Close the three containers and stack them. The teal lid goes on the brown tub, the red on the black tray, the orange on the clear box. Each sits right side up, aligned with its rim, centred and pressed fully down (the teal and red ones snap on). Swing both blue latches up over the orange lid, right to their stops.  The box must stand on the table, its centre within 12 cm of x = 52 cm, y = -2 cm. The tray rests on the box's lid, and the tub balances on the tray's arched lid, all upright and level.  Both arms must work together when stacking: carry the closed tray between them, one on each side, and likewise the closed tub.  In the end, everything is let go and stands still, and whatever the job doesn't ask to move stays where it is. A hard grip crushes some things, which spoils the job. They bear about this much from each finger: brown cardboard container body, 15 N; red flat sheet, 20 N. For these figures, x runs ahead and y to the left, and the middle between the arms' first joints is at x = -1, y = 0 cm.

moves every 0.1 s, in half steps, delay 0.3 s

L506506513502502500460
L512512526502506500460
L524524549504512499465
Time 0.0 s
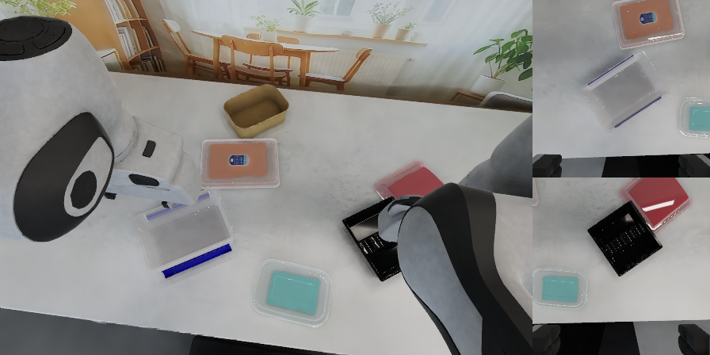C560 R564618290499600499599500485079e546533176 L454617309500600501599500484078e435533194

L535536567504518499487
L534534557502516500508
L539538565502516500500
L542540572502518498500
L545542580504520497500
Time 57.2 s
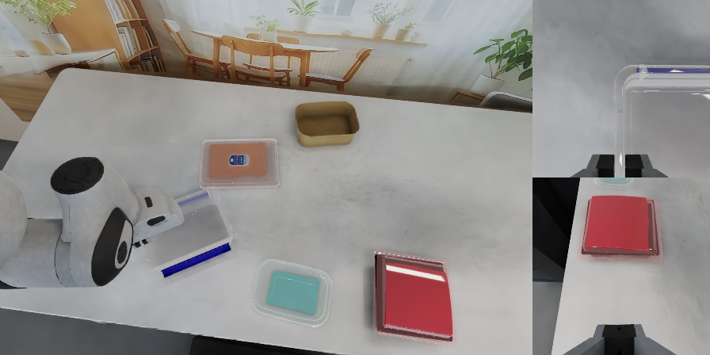C560 R626650279464593504512500599000e568529222 L437674312500600501591500541007e439529249

R469506574504498526500 L568452518500512500494
R466506589503496532500 L581462525500514500494
R465506597504496536500 L588468532500512498494
R473506583503496532500 L580476530500508498494
R475506585503496532500 L582478531498508498494
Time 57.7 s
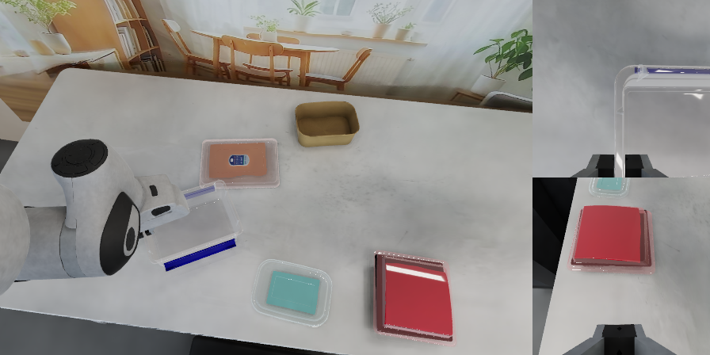C560 R621652286459591505511500599000e570530224 L442665314499600502593501537007e444527239

R473506587501496534500 L582478533498508498494
R473504587501496534500 L582480533498508498494
R472504594501496534500 L587480537498508498494
R471504596504496536500 L589482538496508499494
R472504592503496534500 L587484537496508499494
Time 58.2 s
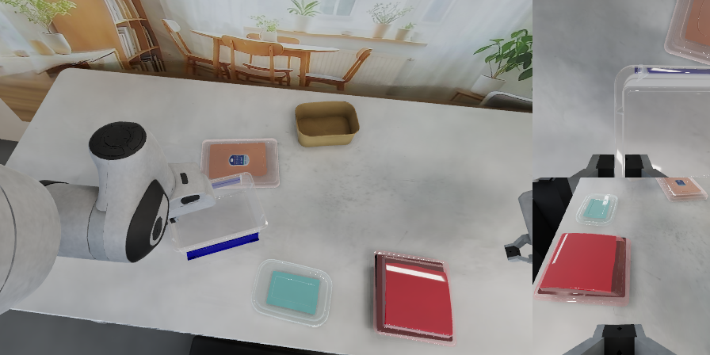C560 R614653300444583505509500600000e577534232 L455660319498600504595501531007e447527237

R472504594504496536500 L590486540495510497494
R471504596502496536500 L591486540495510497494
R474502593501496534500 L587490539495510497494
R473504596502496536500 L591488540496510499494
R473504597502496536500 L593488540496510499494
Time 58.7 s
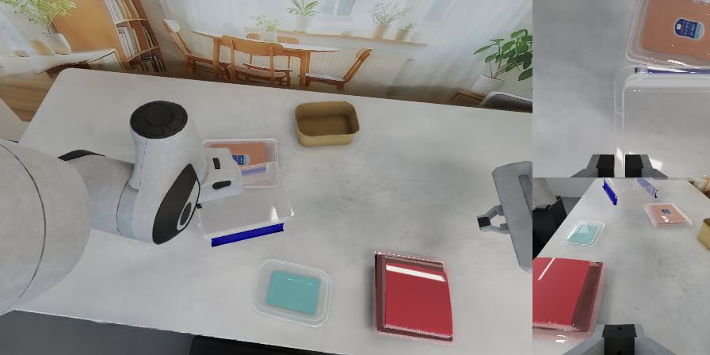C560 R606655315430571505507500600000e586541240 L468655325498600505597500525007e449527238

R476502593501496534500 L591490538496510499494
R475502595502496536500 L591488540493510497494
R475502597502494536500 L594488542493510497494
R477500595504494536500 L590490540493508497494
R477502597504494536500 L592490542496508499494
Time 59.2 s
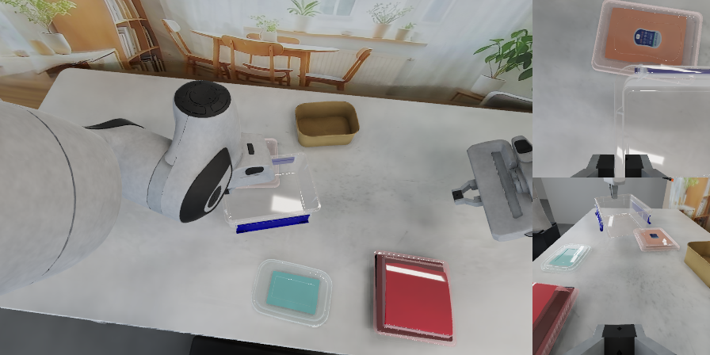C560 R598656331418557504505501600000e593551249 L482651331498600507598501518007e449528242

R477502599502496536500 L594490542496510499494
R479500595501496534500 L591490538496510499494
R479502597502496536500 L593490540493510497494
R477500599502494536500 L596490541494510499494
R482500592503494534500 L589492538494508499494
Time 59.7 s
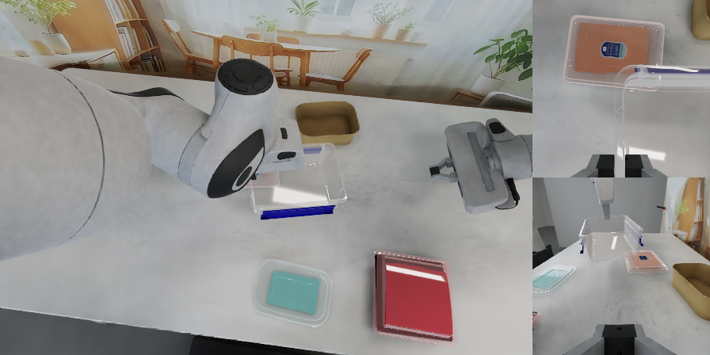C560 R591658346409541502503501600000e599564258 L495648337498600508599501512007e450530249

R483500594503494534500 L591492540496508499494
R481500596501496534500 L591492540495508497494
R492498574502496528500 L572496531495506497494
R486498565502496524500 L565498528498506498494
R479496558503496522500 L559500527500506500494
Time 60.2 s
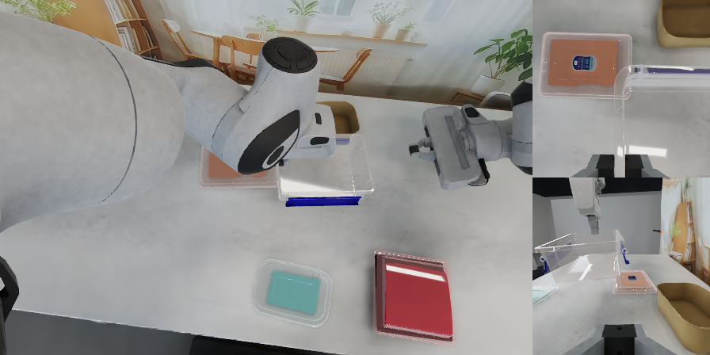C560 R583659361403524500500501600000e602581266 L509644343499600509600501506007e451532256

R465488544503498518500 L548502523506504499494
R455484534504498514500 L539504516510502498494
R459482521504498510500 L528506512510500498494
R466480514503498506500 L522508509510500498494
R471480511 L517510507510500498494
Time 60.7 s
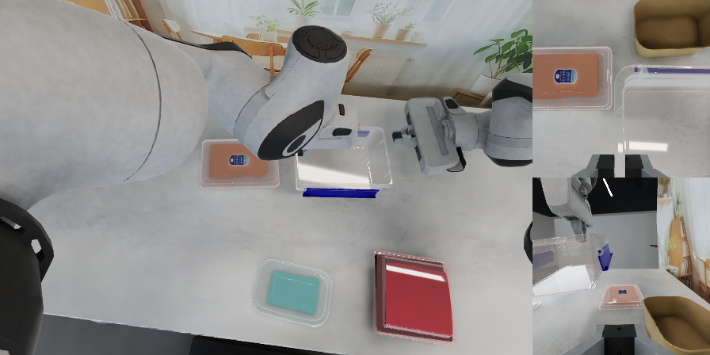C560 R576661371401512499499502600000e600594273 L518642347499599512600501502007e452534260

R477482506 L513510506510500496494
R480484503 L512512502508500497494
R486482500 L510512500506500497494
R488480500 L508512499506498497494
R490478500 L508510499506498497494
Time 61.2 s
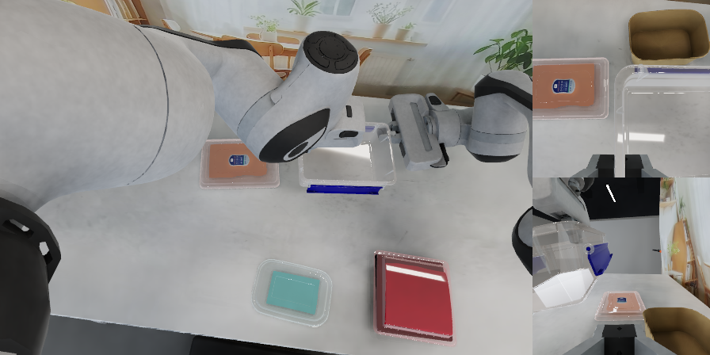C560 R568660373400509497497501600000e598595274 L520641349498598519600501501007e453534261

R488478500 L508510497506500497494
R488478498 L508508497506500499494
R489480498 L506506497
R496480499
R500482498
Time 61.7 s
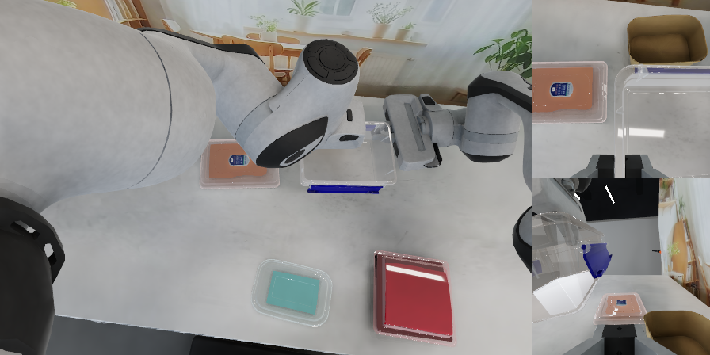C560 R565660373400509497497502600000e598594275 L520642349499597523600501501007e453534260

R504482499
R506482499
R506482499506502501500
R506482499506502501500
R506484499
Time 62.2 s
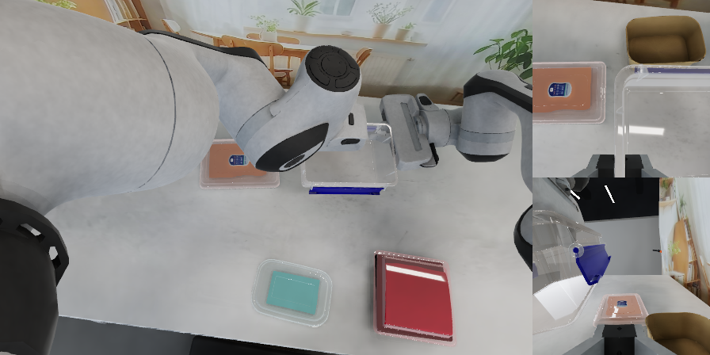C560 R563660373400509497497503600000e597593275 L521643348499597524600500502007e454535260

R508490497
R508496497
R505500495
R504504497
R500504498
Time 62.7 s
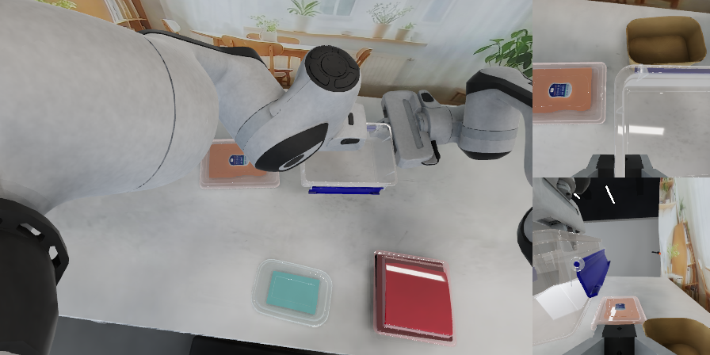C560 R563657374400509498498501600000e597591274 L521643348499597524600501502007e454535260

hold
hold
hold
hold
hold
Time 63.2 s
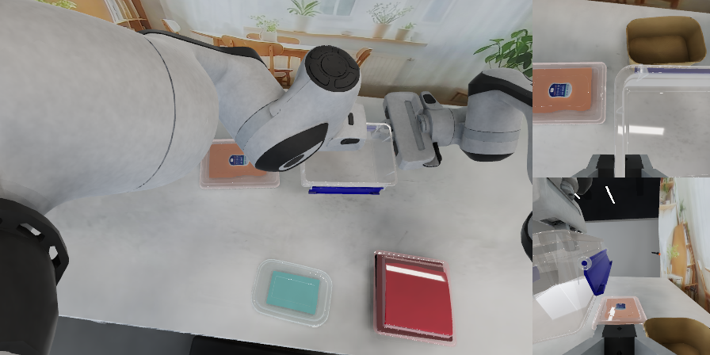C560 R564658373400508498498500600000e597591274 L521643348499597524600501502007e454535260

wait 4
R492500501
R484498499
R477498496
R472496492
R470494491
R470494489
R476488488
R480482489
R489478492
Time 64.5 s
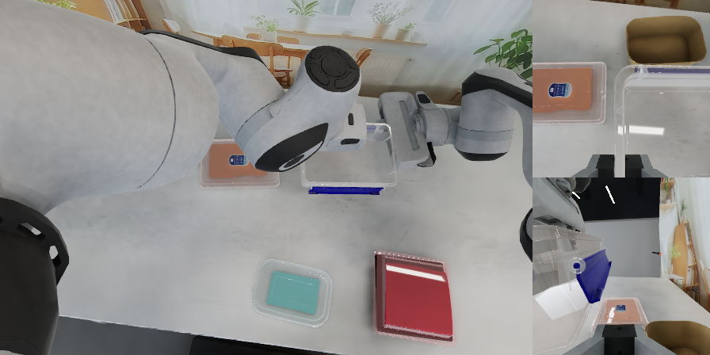C560 R560657373400509498498500600000e597589274 L521643348499597524600501502007e454535260

R493474497
R499476504
R500480510
R498480514
R497476517
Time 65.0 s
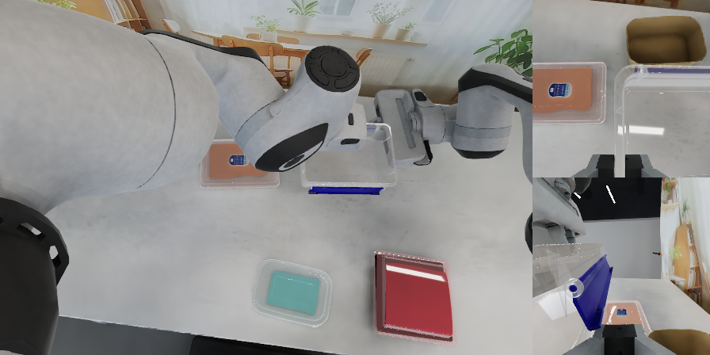C560 R558655372400509498498500600000e596586274 L521643348499597524600500502007e454535260

R499470516
R499466516
R498464512
R499462508
R499470504494498501500
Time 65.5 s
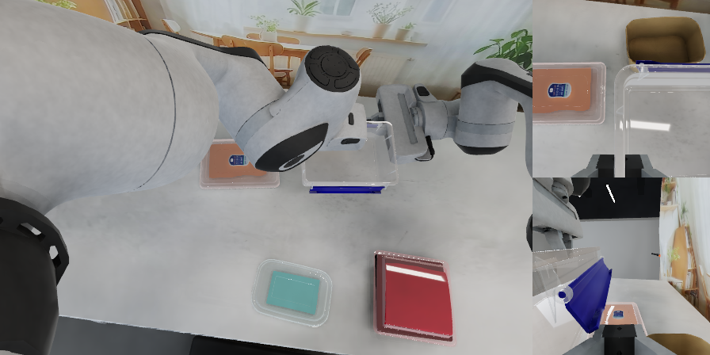C560 R558652374400510499499498600000e596585273 L521642348499597524600500502007e454535261

R500478502494498501500
R506496501494498501500
R514512502494498503500
R527530502494498503500
R539548502494498503500
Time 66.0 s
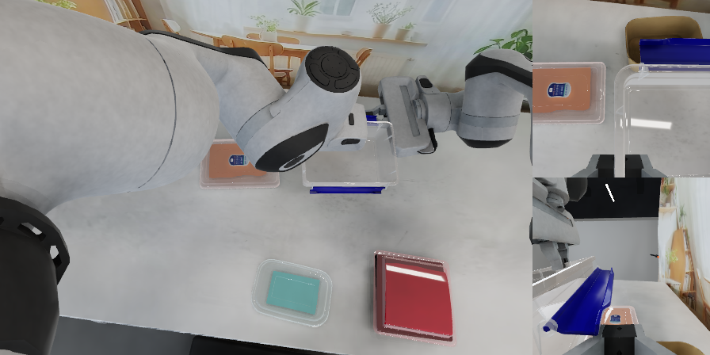C560 R558648375401510499499498600000e595584273 L521643348499597524600500502007e454535261

R544560485494498503500
R545566466495496505500
R539562443497494505500 L498498500496500499494
R537554427499492504500 L498498500494500499494
R526536411500492502500 L498498500482500499494
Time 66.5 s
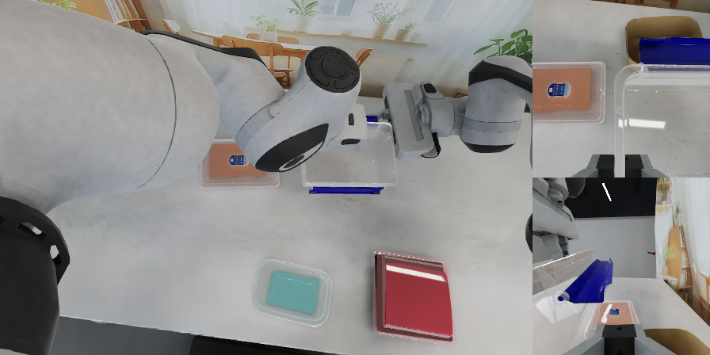C560 R562653375401510501501500600000e596586273 L521643348499597524600500502007e454535261

R516520400500494502500 L500498500471500499494
R508506387500494500500 L504498501463502496494
R503496380500494498500 L507498503459502494494
R499490405499494496500 L509500505469502495494
R499492403499494494500 L509502507467502493494
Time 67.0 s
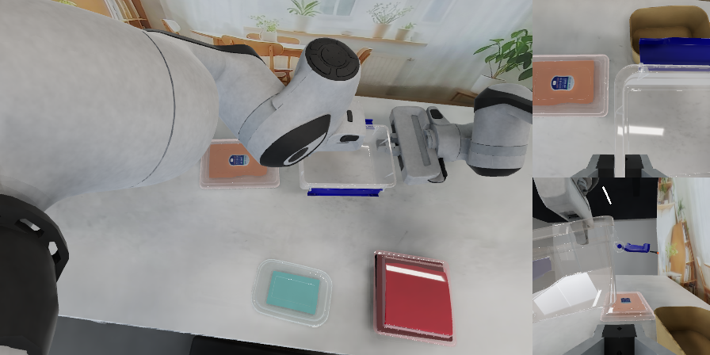C560 R568662365400508501501500600000e601587270 L520643347498599516600502503007e454535261

R498494399501494494500 L511502502463502494494
R497498417501494494500 L511502502468502493494
R498500409501496494500 L511500504468502493494
R497500407499496494500 L513500504467502493494
R498502421499496494500 L512500502470502493494
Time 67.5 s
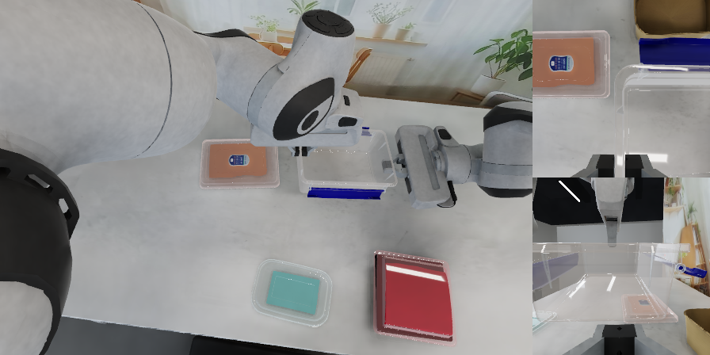C560 R568661350400506500500500600000e603577264 L519642347497600496600503502007e453537266

R494498422499494496500 L513500504478500491494
R491494429501494496500 L513500504485500492494
R487494431501494496500 L511500502489502494494
R488494437501494494500 L510498500491502493494
R492496449499496494500 L510496500491502493494
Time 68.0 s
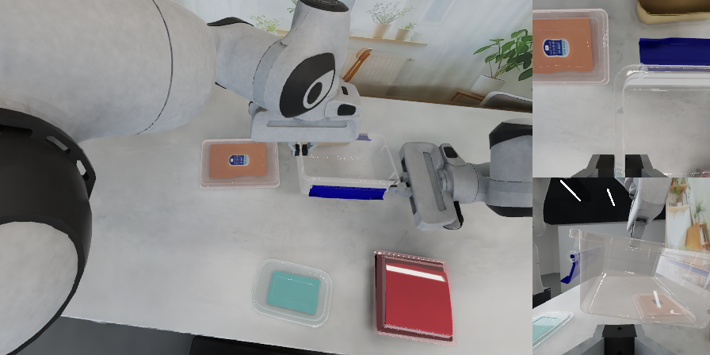C560 R568661338400507501501501600000e603570258 L520643347498598481600503502007e453541272

R493496455499496496500 L506498501493500495494
R494496461501496496500
R494496462
R492496465
R492496465
